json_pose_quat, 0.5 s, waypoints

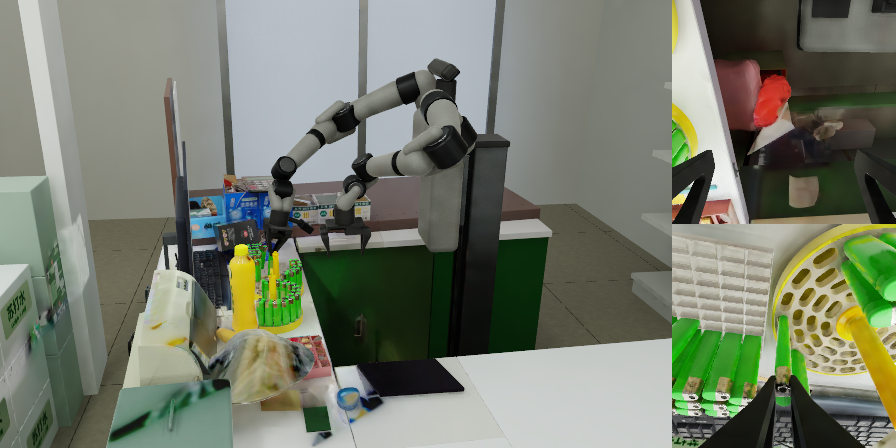R 497 28 99, 22 6 -97, -23 97 0, 9. L 296 185 154, -3 1 -100, -100 -1 3, 89. Camera 501 1795 830, -10 -93 -34, -99 11 0
{"right": {"position": [0.497, 0.028, 0.099], "rotation": [0.113, -0.117, 0.987, 0.016], "gripper": 0.009}, "left": {"position": [0.296, 0.185, 0.154], "rotation": [0.007, 0.710, -0.704, -0.014], "gripper": 0.089}}

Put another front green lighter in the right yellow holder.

{"right": {"position": [0.497, 0.025, 0.091], "rotation": [0.111, -0.117, 0.987, 0.011], "gripper": 0.001}}
